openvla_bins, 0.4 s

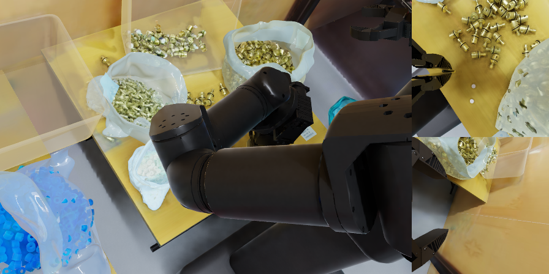R 412 -331 1119, -80 -23 55, 54 -67 51, 94. L 120 40 991, -26 45 86, 96 15 22, 5. Camera 884, 25 -46 -85

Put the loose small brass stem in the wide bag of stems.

128 128 128 128 128 128 255 100 107 115 145 114 103 0
